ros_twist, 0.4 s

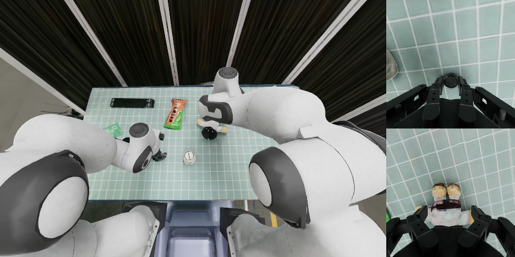R 560 -90 92, 1 -1 -100, -21 -98 1, 85. L 306 220 23, -10 1 -99, -9 -100 0, 27. Camera 142 10 876, 38 3 -93, 7 -100 0

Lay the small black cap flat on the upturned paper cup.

right_twist: {linear: {x: -0.003, y: 0.002, z: -0.099}, angular: {x: 0.00, y: 0.00, z: 0.00}}
right_gripper: {position: 0.085}
left_twist: {linear: {x: 0.006, y: -0.124, z: 0.150}, angular: {x: 0.00, y: 0.00, z: 0.01}}
left_gripper: {position: 0.016}
